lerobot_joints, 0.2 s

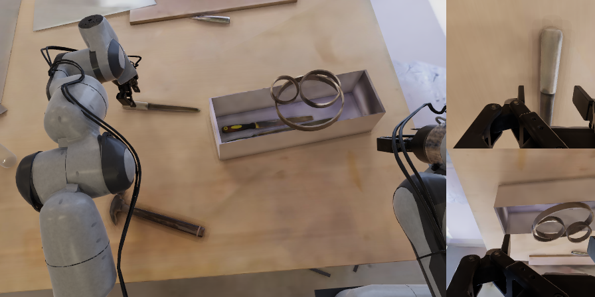R joints -4 -64 -6 -160 -4 127 -8, 351 -357 405, 51 -2 -86, 0 100 -2, 88. L joints 6 50 -3 -71 -5 117 106, 736 324 73, -6 -12 -99, 98 -19 -4, 59. Camera 13 60 1132, 43 -2 -90, -7 -100 -1
{"right_j1.pos": -4.4, "right_j2.pos": -63.8, "right_j3.pos": -6.0, "right_j4.pos": -160.0, "right_j5.pos": -3.7, "right_j6.pos": 127.2, "right_j7.pos": -8.0, "right_grip.pos": 100, "left_j1.pos": 5.7, "left_j2.pos": 50.2, "left_j3.pos": -3.4, "left_j4.pos": -71.2, "left_j5.pos": -4.7, "left_j6.pos": 116.6, "left_j7.pos": 105.6, "left_grip.pos": 68}

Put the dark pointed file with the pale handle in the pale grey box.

{"right_j1.pos": -4.4, "right_j2.pos": -63.8, "right_j3.pos": -6.0, "right_j4.pos": -160.0, "right_j5.pos": -3.7, "right_j6.pos": 127.2, "right_j7.pos": -8.0, "right_grip.pos": 100, "left_j1.pos": 6.5, "left_j2.pos": 50.3, "left_j3.pos": -4.0, "left_j4.pos": -71.7, "left_j5.pos": -6.4, "left_j6.pos": 118.4, "left_j7.pos": 107.1, "left_grip.pos": 69}
